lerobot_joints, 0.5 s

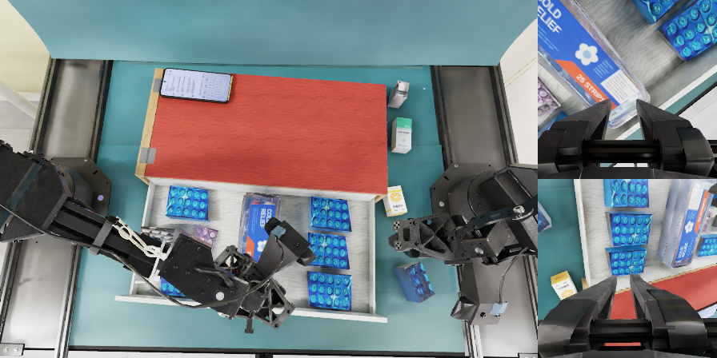R joints 32 -33 43 -15 58 -51, -100 -224 201, 0 44 -90, 1 90 44, 11. L joints -25 22 -6 8 66 -74, -170 17 120, 7 -17 -98, -68 -73 7, 28. Camera -163 5 806, 28 0 -96, 2 -100 1
{"right_j1.pos": 32.3, "right_j2.pos": -32.9, "right_j3.pos": 43.1, "right_j4.pos": -15.4, "right_j5.pos": 58.1, "right_j6.pos": -51.2, "right_grip.pos": 17, "left_j1.pos": -24.6, "left_j2.pos": 22.4, "left_j3.pos": -5.9, "left_j4.pos": 8.1, "left_j5.pos": 66.3, "left_j6.pos": -74.5, "left_grip.pos": 43}

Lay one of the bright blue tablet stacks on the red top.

{"right_j1.pos": 30.3, "right_j2.pos": -29.2, "right_j3.pos": 48.1, "right_j4.pos": -15.2, "right_j5.pos": 49.2, "right_j6.pos": -53.6, "right_grip.pos": 15, "left_j1.pos": -19.7, "left_j2.pos": 22.5, "left_j3.pos": -3.0, "left_j4.pos": 9.7, "left_j5.pos": 56.1, "left_j6.pos": -48.5, "left_grip.pos": 42}
